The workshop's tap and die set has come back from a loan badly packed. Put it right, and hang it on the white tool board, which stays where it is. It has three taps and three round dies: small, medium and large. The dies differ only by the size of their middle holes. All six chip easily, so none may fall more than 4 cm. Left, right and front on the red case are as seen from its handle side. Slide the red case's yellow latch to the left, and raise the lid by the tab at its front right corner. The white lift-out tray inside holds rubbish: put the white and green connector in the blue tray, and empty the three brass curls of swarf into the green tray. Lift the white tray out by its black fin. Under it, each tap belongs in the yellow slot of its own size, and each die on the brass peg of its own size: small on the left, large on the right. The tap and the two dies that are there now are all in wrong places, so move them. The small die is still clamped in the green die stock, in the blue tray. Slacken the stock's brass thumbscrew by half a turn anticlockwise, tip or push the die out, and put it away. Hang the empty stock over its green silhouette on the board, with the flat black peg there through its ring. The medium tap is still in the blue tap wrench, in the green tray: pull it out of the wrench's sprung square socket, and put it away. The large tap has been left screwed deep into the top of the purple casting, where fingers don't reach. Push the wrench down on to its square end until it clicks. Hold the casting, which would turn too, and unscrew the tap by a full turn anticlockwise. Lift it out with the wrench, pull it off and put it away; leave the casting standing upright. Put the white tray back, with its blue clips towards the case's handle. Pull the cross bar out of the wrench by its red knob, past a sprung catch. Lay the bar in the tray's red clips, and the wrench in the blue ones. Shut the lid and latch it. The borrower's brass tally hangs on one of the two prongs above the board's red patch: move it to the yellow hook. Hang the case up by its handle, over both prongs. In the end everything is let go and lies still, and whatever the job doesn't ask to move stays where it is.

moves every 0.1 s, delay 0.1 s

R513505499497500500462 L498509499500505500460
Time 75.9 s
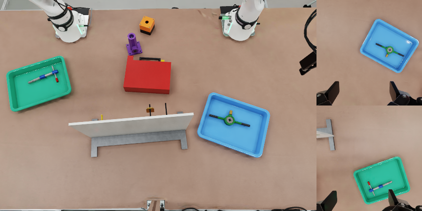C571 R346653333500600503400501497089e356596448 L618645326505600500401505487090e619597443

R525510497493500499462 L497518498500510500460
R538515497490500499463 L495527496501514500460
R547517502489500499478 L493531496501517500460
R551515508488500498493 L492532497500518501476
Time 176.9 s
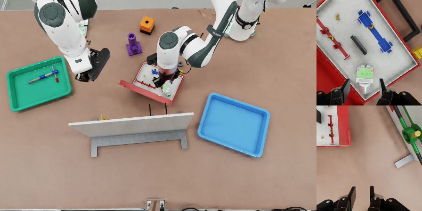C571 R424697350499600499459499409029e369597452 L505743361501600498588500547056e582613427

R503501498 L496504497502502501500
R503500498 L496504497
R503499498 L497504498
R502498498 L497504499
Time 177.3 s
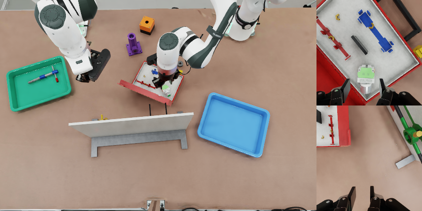C571 R425698350500600500459500409029e369597451 L504743360500600499589500545056e582613426

R501498499 L498502500
L499501502
L499499502
L500498503
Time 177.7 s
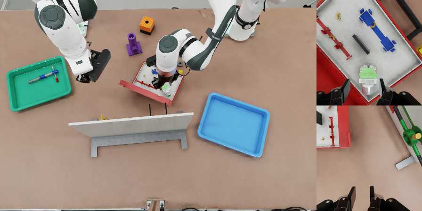C571 R425698350501600500459500409029e369597450 L503744360500600500589500545056e582614425

L501498502
R499500501 L502498502
R499500501 L502498502
R498500501 L501498502
L501498502
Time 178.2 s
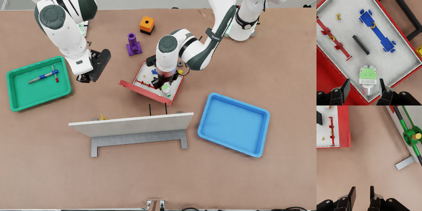C571 R425698350501600500460500409029e369597450 L503744360500600500589500545056e582614425

L501498501
L501498501
L501498501
L501498501
L501498500
L501498500
L501498500
L501499501
L503506500499503500500
L504513500499505500500
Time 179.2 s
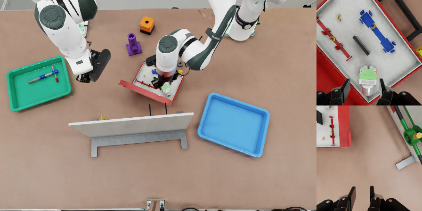C571 R425698350500600501460501409029e369597450 L503744360500600500589500545056e582614425

L504519500499505500500
L503524500499503500500
L501521498
L499523496
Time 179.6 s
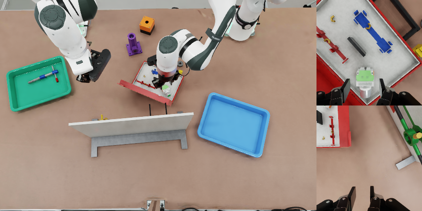C571 R425698350500600500460501409029e369597450 L505746361501600501591499541056e581614425

L498523495
L498523495
L498523495
L498522495
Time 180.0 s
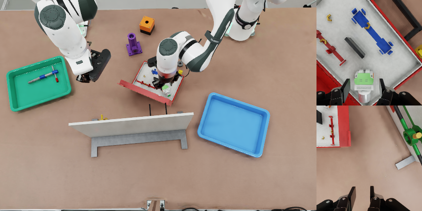C571 R425698350500600500460500408029e369597450 L505750362501600502591499541056e580616424

L499522494
L499520494
L499517494
L498514494
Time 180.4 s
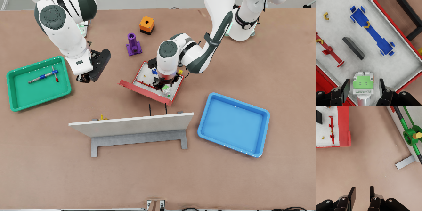C571 R425698350500600500460500408029e369597450 L505753362501600502591498541056e579617423

L498512495
L498511494
L499511495
L501509497
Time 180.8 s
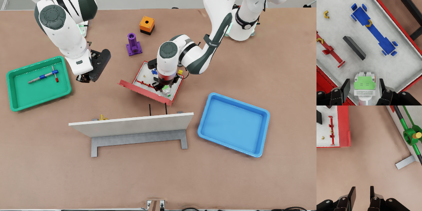C571 R425698350500600500459500409029e369597450 L504754361500600501591500541056e579618422

L501505498499501499460
L500501499500501499460
L500497500500500500460
L499496500500500500461
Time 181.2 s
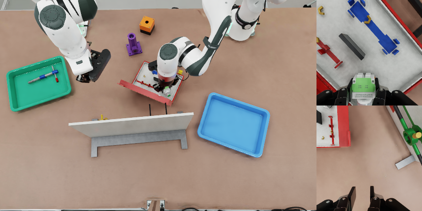C571 R425698350500600500459500409029e369597450 L505757360500600500591500540039e578619421

L499496500500500500461
L499496500500500500461
L499496500
L499497500
L499497501
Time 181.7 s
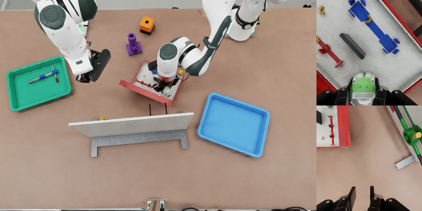C571 R425698350500600500459500409029e369597450 L504756360500600500592500540039e578619421

L500498501
L501498502
L501498502
L502499501
L502499501
L502499501
L502499501
L501499502
L501499501
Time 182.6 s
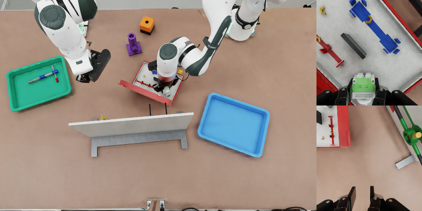C571 R425698350500600500459500409029e369597450 L504756360500600500592500540039e578619421

hold
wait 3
R511499509 L500489500
R521499517 L500478500
R533501524 L503471499
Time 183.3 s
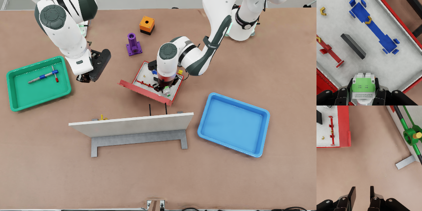C571 R426698351500600500459500409029e369597451 L504754360500600500592500540039e579618422

R540503529 L505468498500499500490
R542505529 L507471498
R543509526 L517478494500496501490
R543513522 L527484491500494501490
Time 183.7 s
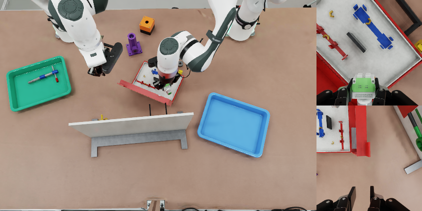C571 R438698359499600500460500409029e371597452 L506744358501600500591500541039e583614424

R544518519 L536488489500493501490
R546523515 L543492488501492500490
R548528513501500497500 L546494487501492501490
R550531511502500496500 L547495487501492501490
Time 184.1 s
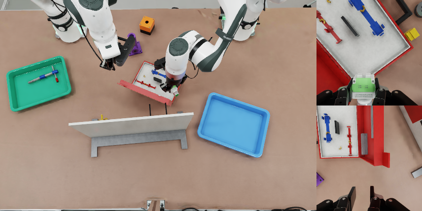C571 R448701366496600497459496409029e372597450 L517741353501600499588499548039e588611425

R543527507503500496500 L535497492501494502490
R544527506504500496500 L534499492500495502490
R545528506504500496500 L534501491500495503490
R549531507504500496500 L538503488500495503490
